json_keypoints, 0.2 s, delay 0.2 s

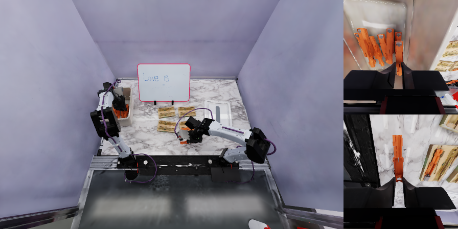R 132 -118 67, -4 25 -97, 99 14 0, 22. L 373 391 96, 34 -15 -93, 9 -98 19, 18. Camera -169 40 957, 49 0 -87, -1 -100 0
{"right": {"points": [136.0, -147.6, 183.7, 111.1, -120.9, 67.5, 152.5, -115.1, 67.4]}, "left": {"points": [332.5, 409.0, 207.2, 374.6, 372.6, 99.2, 371.2, 409.8, 92.1]}}

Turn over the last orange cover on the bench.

{"right": {"points": [136.1, -147.5, 183.7, 121.8, -119.5, 67.5, 141.6, -116.7, 67.4]}, "left": {"points": [342.9, 410.2, 178.6, 392.8, 387.9, 71.3, 391.1, 407.6, 68.3]}}
